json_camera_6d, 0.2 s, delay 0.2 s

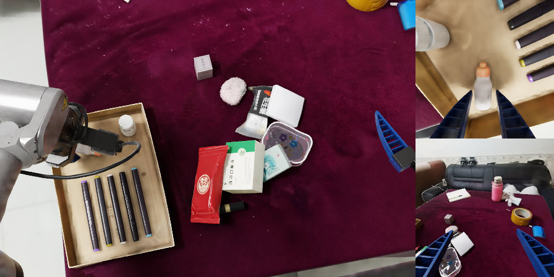R 327 -54 794, -47 -76 45, 88 -45 15, 102. L -270 16 1001, 3 25 97, -19 95 -24, 38. Camera 1010, 0 -25 -97
{"right": {"position": [0.327, -0.054, 0.794], "rotation": [-0.088, -0.462, -0.883, 0.881, -0.450, 0.148], "gripper": 0.102}, "left": {"position": [-0.270, 0.016, 1.001], "rotation": [0.982, 0.172, -0.077, -0.186, 0.953, -0.240], "gripper": 0.038}}

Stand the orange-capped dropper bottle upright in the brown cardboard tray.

{"right": {"position": [0.327, -0.054, 0.794], "rotation": [-0.088, -0.462, -0.883, 0.881, -0.450, 0.148], "gripper": 0.102}, "left": {"position": [-0.268, 0.016, 0.996], "rotation": [0.983, 0.184, -0.025, -0.184, 0.953, -0.242], "gripper": 0.038}}
